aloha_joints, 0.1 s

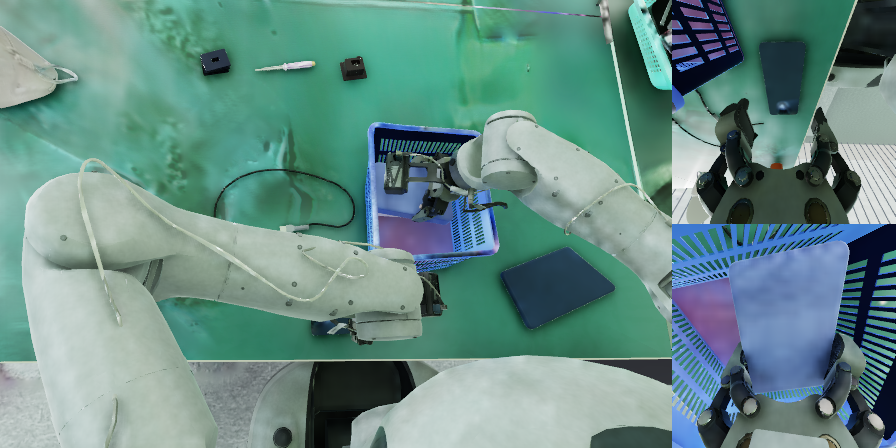R joints -33 -65 20 -77 -44 -33 63, 429 -49 49, 5 31 -95, 99 -13 1, 104. L joints 11 -60 23 -121 30 10 -70, 201 83 84, 0 0 -100, -100 -4 0, 79. Camera 151 195 853, 26 -10 -96, -3 -100 10
[0.190, -1.047, 0.400, -2.105, 0.522, 0.176, -1.230, 0.66, -0.583, -1.135, 0.347, -1.344, -0.760, -0.570, 1.094, 0.86]

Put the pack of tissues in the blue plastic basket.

[0.190, -1.047, 0.400, -2.105, 0.522, 0.176, -1.230, 0.65, -0.586, -1.136, 0.347, -1.345, -0.759, -0.571, 1.094, 0.81]
